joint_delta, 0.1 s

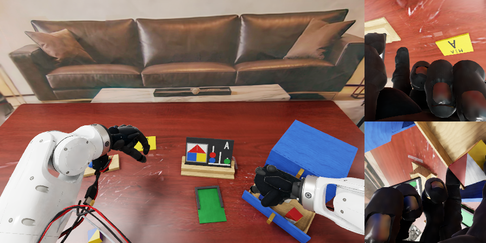R joints -45 -30 7 -81 -83 -6 -28, 468 -263 38, 17 -19 -97, -71 -70 1, 29, tips -55 -135 167, -26 -169 162, -30 -151 102, -14 -149 95, -3 -130 70. L joints 71 -82 -86 -86 66 -16 -47, 537 108 127, -16 -63 -76, 97 2 -22, 23, tips -23 140 199, -9 161 188, -1 133 118, 2 131 100, 14 126 83. Camera 165 -9 616, 73 1 -68, 1 -100 0

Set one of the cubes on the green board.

R521543514430518475533479t500500500i500500500r500500500 L500500500500500500500503t500500500i500500500m500500500l500500500
